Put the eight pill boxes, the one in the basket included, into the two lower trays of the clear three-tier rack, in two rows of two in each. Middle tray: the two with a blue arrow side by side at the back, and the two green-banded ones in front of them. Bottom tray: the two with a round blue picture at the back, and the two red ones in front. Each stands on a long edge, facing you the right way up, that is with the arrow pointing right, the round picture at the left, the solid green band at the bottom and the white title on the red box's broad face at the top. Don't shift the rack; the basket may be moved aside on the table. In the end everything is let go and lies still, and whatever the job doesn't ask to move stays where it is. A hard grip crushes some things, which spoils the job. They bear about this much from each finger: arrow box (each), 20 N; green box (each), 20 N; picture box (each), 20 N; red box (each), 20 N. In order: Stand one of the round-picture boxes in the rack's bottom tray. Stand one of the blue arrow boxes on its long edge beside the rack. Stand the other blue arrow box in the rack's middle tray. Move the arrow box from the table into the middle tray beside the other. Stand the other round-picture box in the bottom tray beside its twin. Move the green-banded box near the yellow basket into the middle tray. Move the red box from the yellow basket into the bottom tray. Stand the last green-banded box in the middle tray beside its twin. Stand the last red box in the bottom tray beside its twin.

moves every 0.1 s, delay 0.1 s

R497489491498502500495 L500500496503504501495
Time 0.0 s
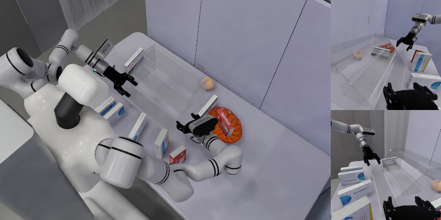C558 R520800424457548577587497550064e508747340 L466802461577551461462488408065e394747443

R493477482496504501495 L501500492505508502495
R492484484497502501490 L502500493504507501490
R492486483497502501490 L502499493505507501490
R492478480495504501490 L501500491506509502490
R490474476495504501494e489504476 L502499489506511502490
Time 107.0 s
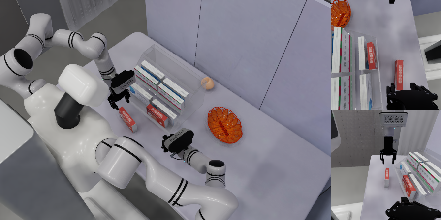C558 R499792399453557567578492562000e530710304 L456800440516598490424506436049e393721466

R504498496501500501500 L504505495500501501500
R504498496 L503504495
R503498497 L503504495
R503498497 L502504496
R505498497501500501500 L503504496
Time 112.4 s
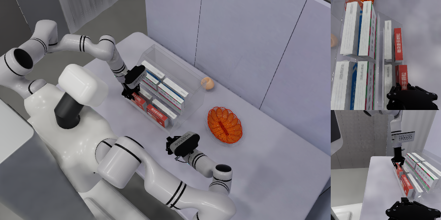C558 R503790397452555568578492562000e528711302 L468813459524597500433516428020e396726463

L500505499
L500502500501500499514
L500502500501500500506
hold
hold
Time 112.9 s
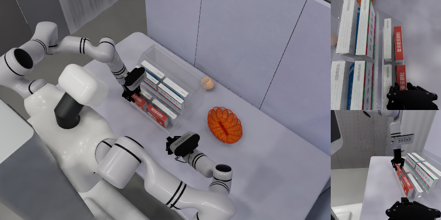C558 R503790397452555568578492562000e528711302 L468815459524597500433517428027e396727463

hold
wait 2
L500496500
L500492500
L501484501
L502478502
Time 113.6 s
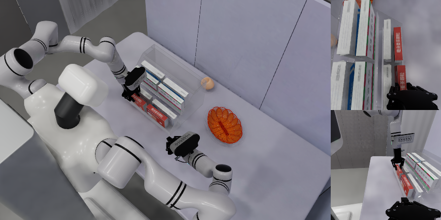C558 R503790397452555568578492562000e528711302 L468813459523597500433516428026e396726463

L502472503
L502469502
L501480502
L501493502
hold
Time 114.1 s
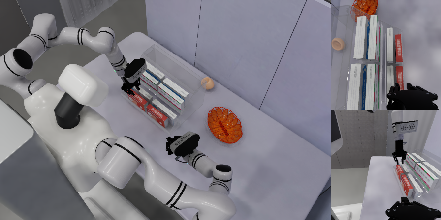C558 R503790397452555568578492562000e528711302 L469802459524597500433517428026e396720466

hold
hold
L486494501500500499524
L472488503500500500524
L476493504500499501516
L476492505
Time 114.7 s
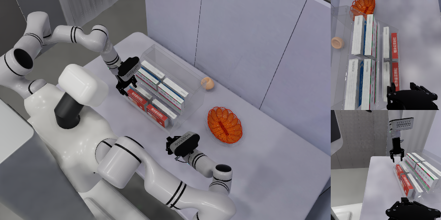C558 R503790397452555568578492562000e528711302 L463799460524597500432517428048e390719467

L471489502
L464488505
L476493504
L476492504
L471489502
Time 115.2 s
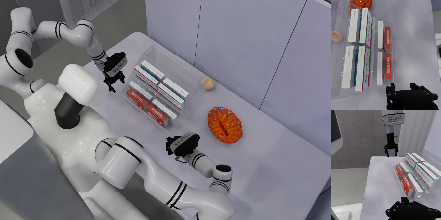C558 R503790397452555568578492562000e528711302 L450795461524597500433517428049e377714467

L466489504
L476492503
L481494502
L484494501
L484494502
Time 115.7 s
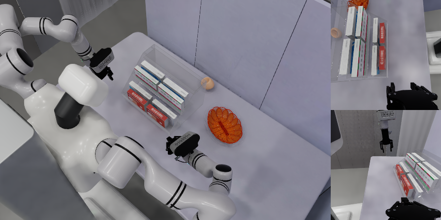C558 R503790397452555568578492562000e528711302 L438790462524597500433517428049e366709465

L487495502
L489496501
L491497500
L493498500
L494498500
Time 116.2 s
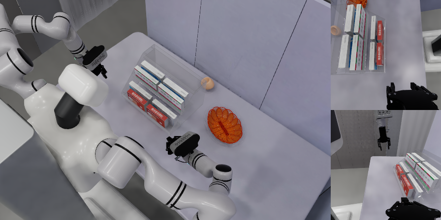C558 R503790397452555568578492562000e528711302 L433788463524597500433517428049e360706463

L495498500
L495498500
L495498500
L497498500
hold
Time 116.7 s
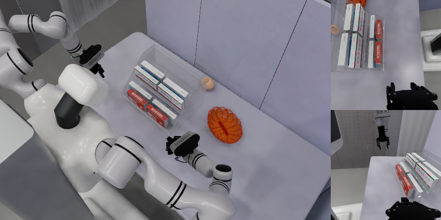C558 R503790397452555568578492562000e528711302 L430787463524597500433517428049e358705462

hold
hold
hold
hold
hold
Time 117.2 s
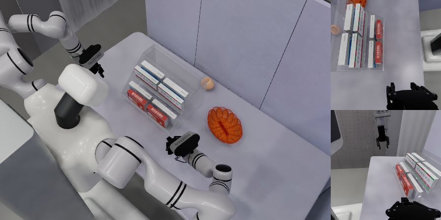C558 R503790397452555568578492562000e528711302 L430787463524597500433517428049e357704462

hold
hold
hold
hold
hold
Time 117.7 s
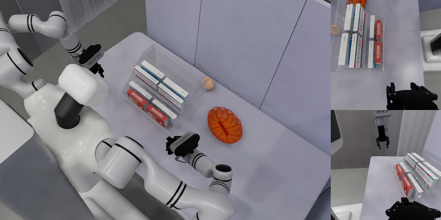C558 R503790397452555568578492562000e528711302 L430787463524597500433517428049e357704462

hold
hold
hold
hold
hold
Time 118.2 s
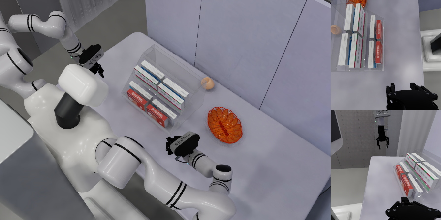C558 R503790397452555568578492562000e528711302 L430787463524597500433517428049e357704461

done
